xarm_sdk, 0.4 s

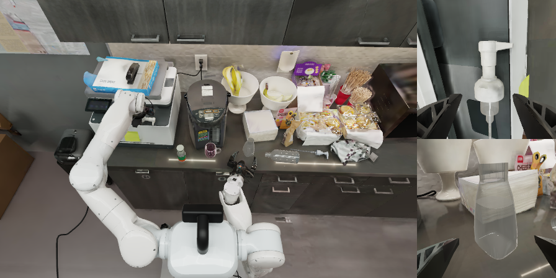R 520 -212 45, 92 -36 -18, -37 -93 -1, 85. L 590 325 293, 44 12 -89, -90 12 -42, 57. Camera -174 -25 1209, 57 2 -82, 2 -100 -1
right.set_servo_cartesian([520.1, -211.7, 44.8, -178.4, -79.8, -23.3])
right.set_gripper_position(828)
left.set_servo_cartesian([589.6, 325.1, 292.8, -154.5, 9.1, -93.3])
left.set_gripper_position(556)

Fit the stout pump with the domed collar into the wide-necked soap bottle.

right.set_servo_cartesian([577.2, -235.4, 42.3, -178.9, -79.8, -22.8])
right.set_gripper_position(835)
left.set_servo_cartesian([603.3, 331.0, 259.0, -155.1, 9.2, -92.3])
left.set_gripper_position(561)
